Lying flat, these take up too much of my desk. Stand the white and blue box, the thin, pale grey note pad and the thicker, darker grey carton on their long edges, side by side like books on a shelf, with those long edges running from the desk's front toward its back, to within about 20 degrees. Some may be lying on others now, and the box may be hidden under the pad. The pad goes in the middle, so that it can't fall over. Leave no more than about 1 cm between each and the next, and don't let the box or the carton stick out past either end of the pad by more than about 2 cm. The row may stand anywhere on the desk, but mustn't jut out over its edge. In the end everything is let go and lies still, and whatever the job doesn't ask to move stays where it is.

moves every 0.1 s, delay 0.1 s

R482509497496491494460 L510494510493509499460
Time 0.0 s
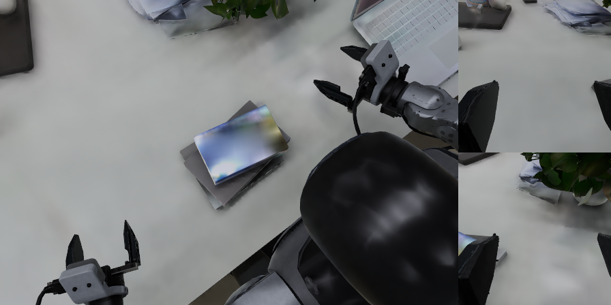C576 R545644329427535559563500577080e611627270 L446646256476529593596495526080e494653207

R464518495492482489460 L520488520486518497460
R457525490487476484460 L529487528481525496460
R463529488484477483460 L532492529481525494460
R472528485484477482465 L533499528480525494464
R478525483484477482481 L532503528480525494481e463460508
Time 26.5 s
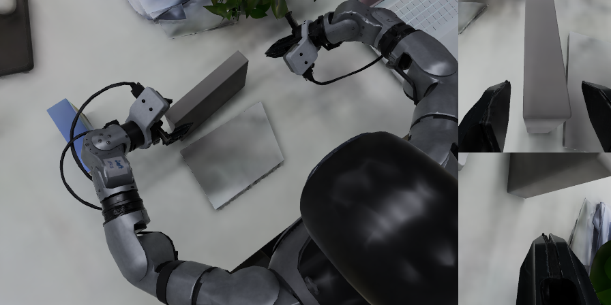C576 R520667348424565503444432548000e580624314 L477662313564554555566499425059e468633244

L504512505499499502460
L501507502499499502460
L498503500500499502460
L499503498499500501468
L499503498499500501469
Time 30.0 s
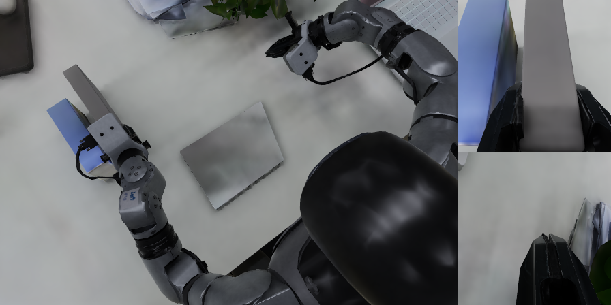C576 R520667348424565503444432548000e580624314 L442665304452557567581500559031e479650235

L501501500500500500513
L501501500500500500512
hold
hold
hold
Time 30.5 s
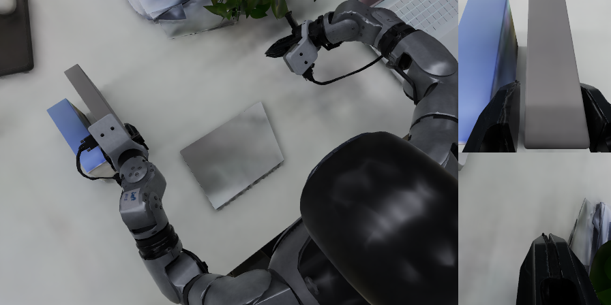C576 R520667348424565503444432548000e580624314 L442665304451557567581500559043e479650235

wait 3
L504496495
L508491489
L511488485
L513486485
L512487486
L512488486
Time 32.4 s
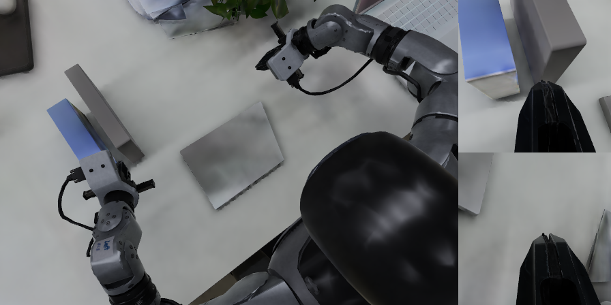C576 R514668338432573494441449563000e581622314 L447663287484565574595489530000e472641216

R505507468481506489500 L513524492497527485500
R509507468481506489500 L519521491496527486500
R516508468481506490500 L532517489496527487500
R522511467481506489500 L539514487496527487500
R526512469482506490500 L546509487496525488500
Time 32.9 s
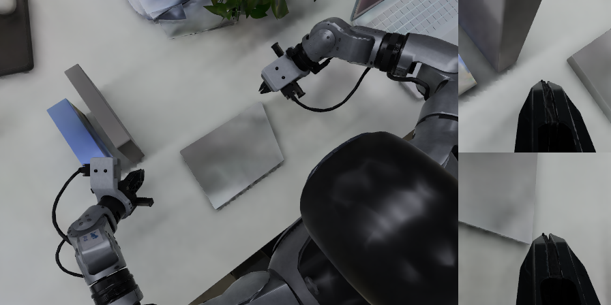C576 R517670325442579479442478579000e584620313 L458673285531566568594468489000e468634216

R527511471484505491500 L547505488497522489500
R523509477488504494500 L541500490498517492500
R518506483491502496500 L532498492499512494500
R509503490495501498500 L516498496499506497500
R504502495 L505498498
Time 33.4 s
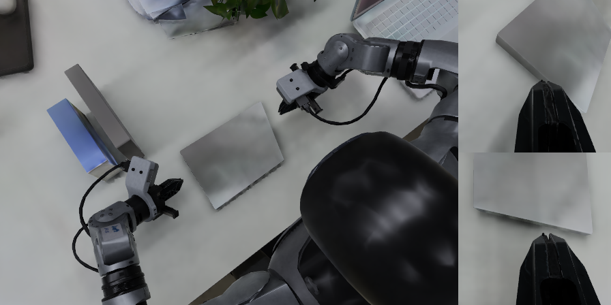C576 R527673316448579468447500585000e589618311 L476675280557563553582455464000e469634216

R502502497 L498498499
R502503498 L496497500
R502502498 L496497500
R501501499 L496497501
L496497501
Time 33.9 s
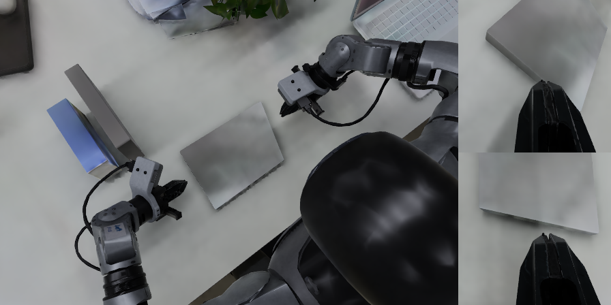C576 R528673315449579467447501585000e590618311 L477675280559563551581454463000e469634216

L497498501
L498498500
hold
hold
hold
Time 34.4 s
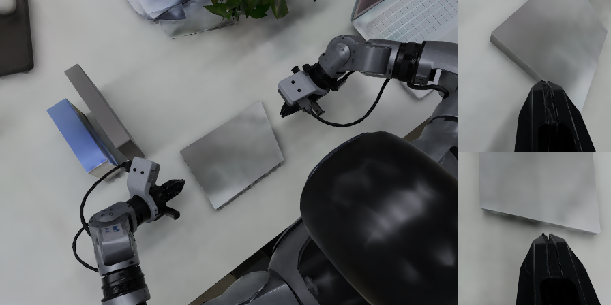C576 R528674315449579466447501585000e590618311 L476674280558562552581454464000e469634216

hold
R498514497 L504513503500501500500
R497527494500502500500 L507525505500502500500
R496534494 L508534505
R496532496 L506534504
R495523498 L505525503
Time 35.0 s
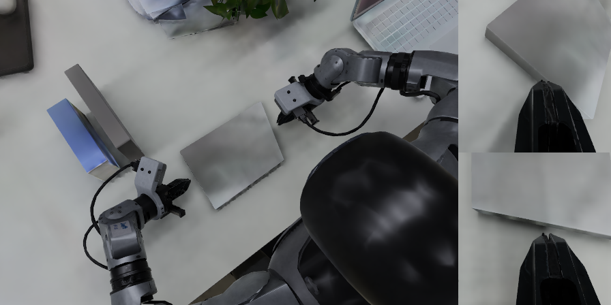C576 R526682312448579467448502586000e588623310 L479681282560561552580453463000e470638218

R497515498 L504518502
R496507497 L506509503
R493504494 L509505504
R489499492 L513498506
R485494489 L517494508
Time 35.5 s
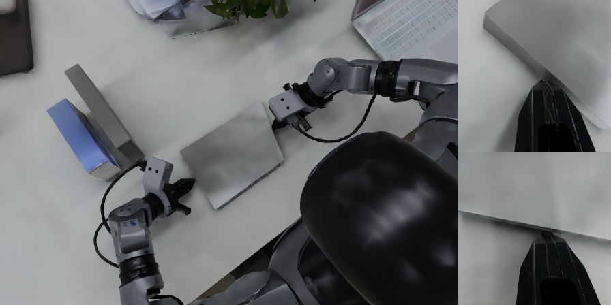C576 R524687312448579468449502586000e586627310 L481687283558562552581454464000e471641220

R488493491 L515493506
R489492490499498503500 L514492505502502497500
R489485490498497504500 L514485505503503496500
R489478489497496505500 L513479505503503496500
R488480489497496505500 L512483505503503497500
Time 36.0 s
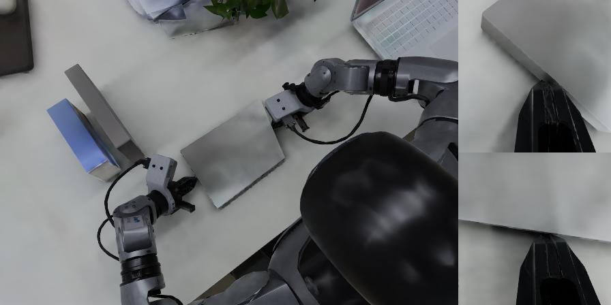C576 R524686312451583472452501587000e585626311 L482685283555566551583456467000e471640220

R487485489497496506500 L511488506504503497500
R487489489497496505500 L510493506504503497500
R487490489497496506500 L510493505504504497500
R487490489497496506500 L511494505503504497500
R487490489497496506500 L511494505503504497500
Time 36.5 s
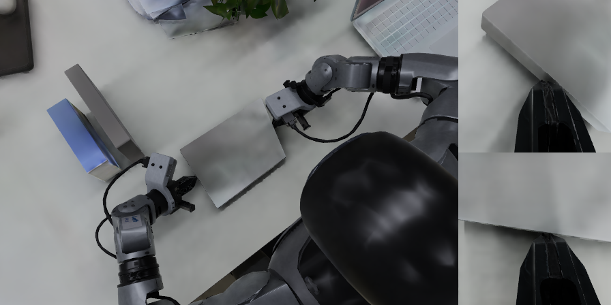C576 R524684312452583471452502587000e586624311 L482683283555566551583456467000e471639219

R487490489497496506500 L511495505503503497500
R487490489497496506500 L511495504503503496500
R487490489497496506500 L511495505504503496500
R486483491506495511500 L511487506511503502500
R486476492514495516500 L510480507519503508500
R484472495521494519500 L509474510525503513500
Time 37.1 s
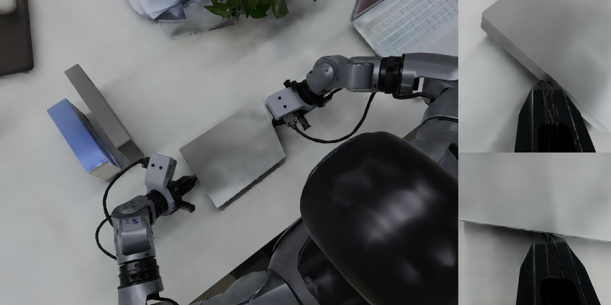C576 R524683313449583475452497588000e587623311 L482682283554565553584459465000e471639218

R482472497522493520500 L505471514528502515500
R479473501523492521500 L502472517528501517500
R478473501522491522500 L502473517528501517500
R477475504522490522500 L502474518528500518500
R477475504522490522500 L502475518527500518500
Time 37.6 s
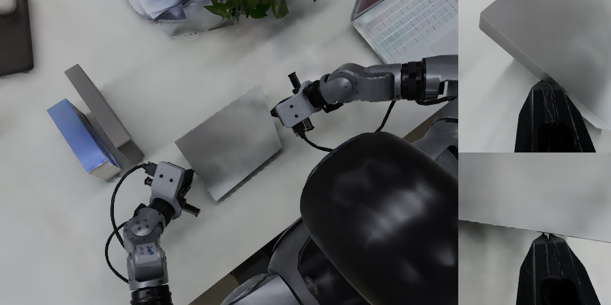C576 R522675317434575501453457577000e593619308 L480675286538556574591492459000e476640208

R477477505521490522500 L503476519527499518500
R477479506521490522500 L504477518526500518500e518517498
R478481506521490522500 L505480517525500518500
R478482504520489522500 L504483515524500519500
R479485502519489522500 L506486514523500520500
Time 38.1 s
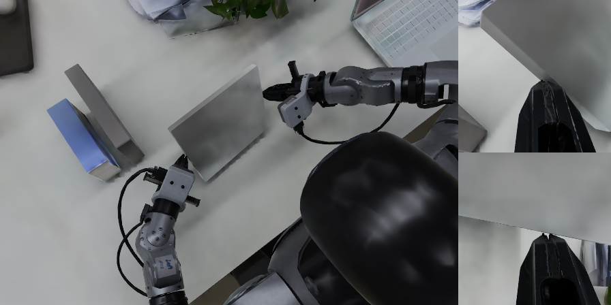C576 R516669326417553519463423553000e594622307 L477668293519536592590530470000e482645206

R481488502519490522500e492524496 L509488513523500520500
R484491499519490522500e491526495 L511490511522501520500
R485491498520491522500 L513492510522502521500
R487494497520492522500 L515496508522504521500
R490501494519493522500 L517501506522505521500
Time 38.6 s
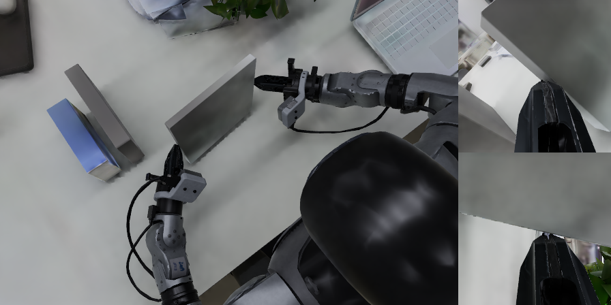C576 R511667332405520525486404523000e590631305 L473666297504511599577563490000e487651209

R492510490514493517500 L520509503517506516500
R494517488510494512500 L521516502512506511500
R495513487504494506500 L522512501507507505500
R494506487501494503500 L521506502503507502500
R494502487498494501500 L520505501500507500500
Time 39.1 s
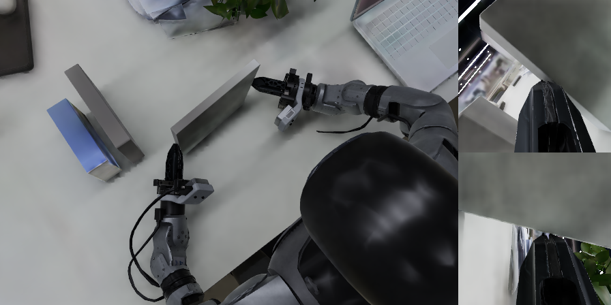C576 R510670333403497525504400502000e583639304 L473668298502491600563578506000e488654216

R494501487498495501500 L519505502499506499500
R494501487497496501500 L519505502499506499500
R493501488498496501500 L519504502499506499500
R494501488497496501500 L519504502499506499500
R494501488497496501500 L519504502499506499500
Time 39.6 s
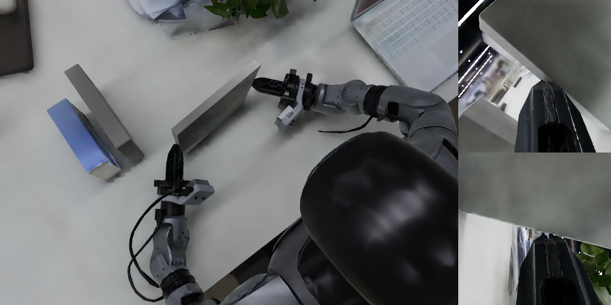C576 R510670333403497524504400502000e582639304 L473668298503490599562578506000e488654216

R496500494497496501500 L512502501499506499500
R499499501497496501500 L505500499499506499500
R503499504497496501500 L502501495499506498500
R507500508 L499501491500504497500
R511500511 L496495490492507492500
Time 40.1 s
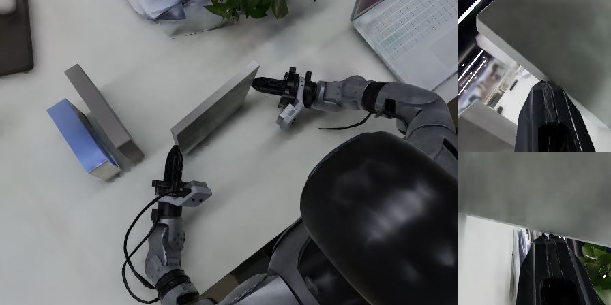C576 R510670333402496520505400505000e581639305 L472669297507492599562579502000e485652216

R513500512 L496490490484511487500
R514497511 L497480492479513483500
R515495512 L501476496478513480500
R515493511 L504472498478513479540
R514493509 L506471499477513479540
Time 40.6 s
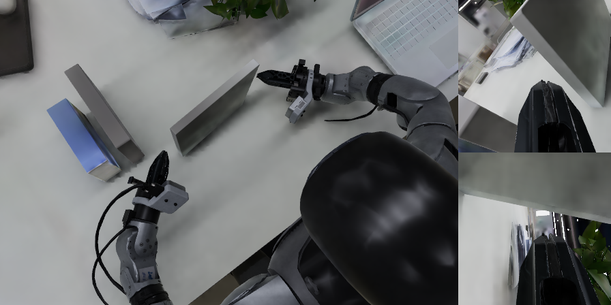C576 R515669337402496520505400506000e581637306 L468663293523517596571565472005e477643210

R513492508 L507470501477513479535
R513491508 L508471502476513480516
R511491507 L509475502476513480505
R510491507 L509480501475513480500
R508492506 L509488501474512480500
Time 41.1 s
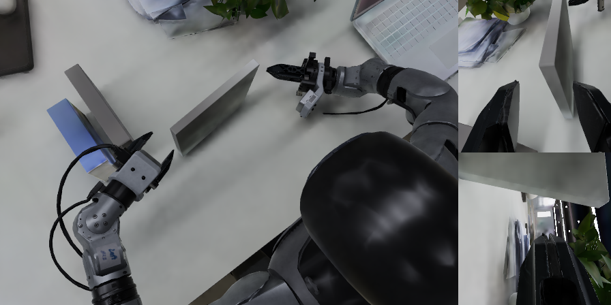C576 R520666339402497518504400505000e584634307 L470648294548538579574531440044e467629214

R507493506 L507495501473511481500
R504496505 L505502499481507487500
R503497505 L502506498489502492500
R503497505 L501506497496500497500
R503498505
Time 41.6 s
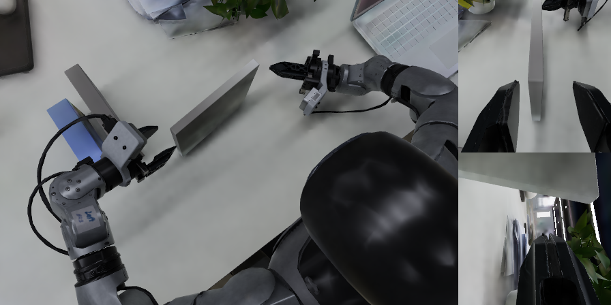C576 R521665339402497518504400505000e585633307 L472645295564547561569500428044e464626224

R503498505
R502498504
R502499504
R501500503
hold
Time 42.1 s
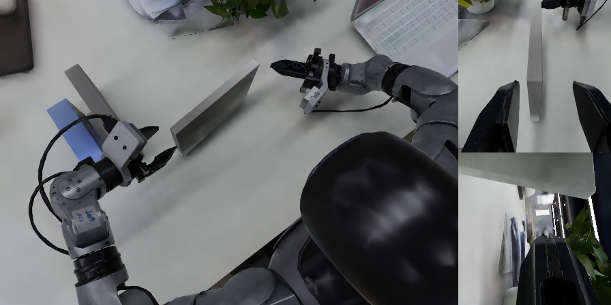C576 R522664340402496520505400505000e585633307 L472646295564546561569499428044e464626224

hold
hold
hold
L507508513500501500500
L515516526500503500500
L521521531
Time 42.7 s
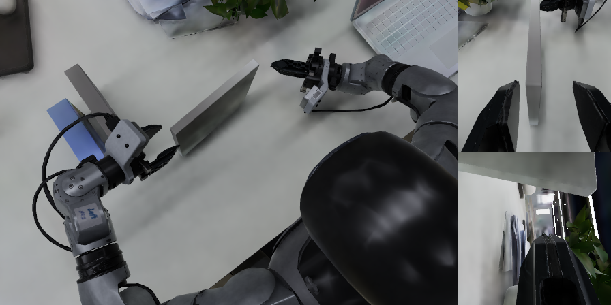C576 R522665340402497520505400505000e585633307 L475647297567545560567499426044e464627226

L521523528498500502500
L517518520498499503500
L515513516
L507506508500500503460
L504502505501501502460
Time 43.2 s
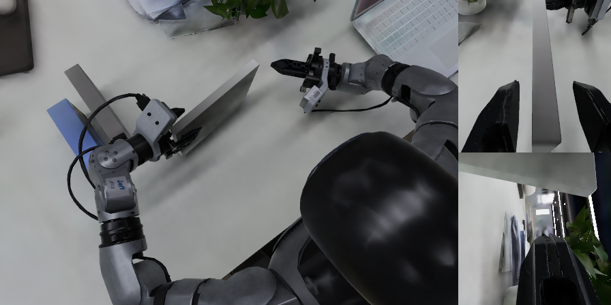C576 R522665340402496520505400505000e585633307 L483654307567546559567497426038e466632234

L500499502501501502468
L501499501500501502483
L501499501500501501483
L501499501500501501483
L500476505504494498490
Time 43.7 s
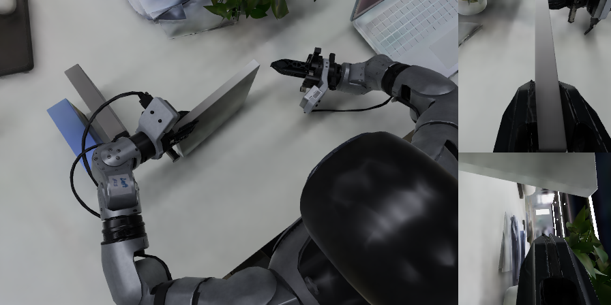C576 R522664340402496520505400505000e585633307 L483655308566546559567499426018e466632235

L500453509507487494490
L498431510511483491490
L497425508513484490490
L493424505513485491490
L491423504514485492490e497492504
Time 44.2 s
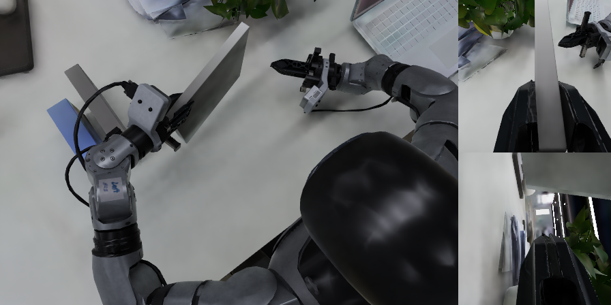C576 R522664340402496520505400505000e585633307 L482635311557535575580498440018e464629232

L484434502513480494490e499496504
L478446501511476495490
L469468498507472498490
L466483497504472499490
L461491494503471500490
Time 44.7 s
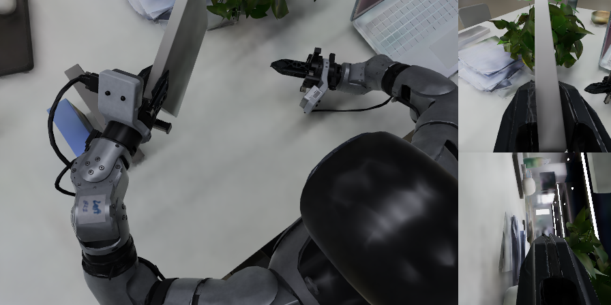C576 R522665340402496520505400505000e585633307 L473615312530522593595499470018e464627233

L458494493502470500490
L456494491502470500490
L455495490502470500490
L454495488502470500490
L455496487502470501490
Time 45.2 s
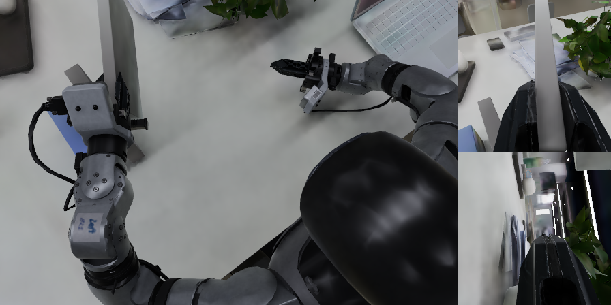C576 R522665340402496520505400505000e585633307 L455614309487522597599500514018e464630233

L457496486501470501490
L458497486501469500490
L464497487501475500490
L469496487501480500490
L480496491501488501490
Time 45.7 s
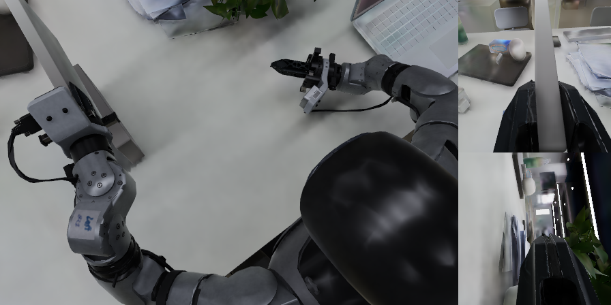C576 R522665340402496520505400505000e585633307 L438614304450522583586501552018e465632236

L489495495502493501490
L496495499502498501490
L498495500
L497495499
L497495499
